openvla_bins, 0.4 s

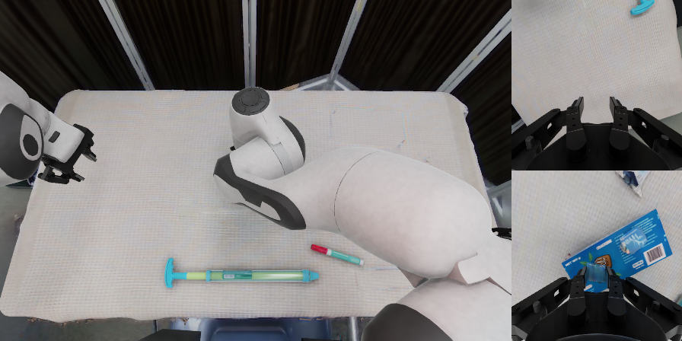R -6 -7 832, 1 36 93, 39 86 -34, 30. L -405 -10 692, 0 37 93, -36 87 -34, 44. Camera 870, 1 -37 -93

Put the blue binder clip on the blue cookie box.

127 128 128 128 128 128 0 128 128 128 128 128 128 132
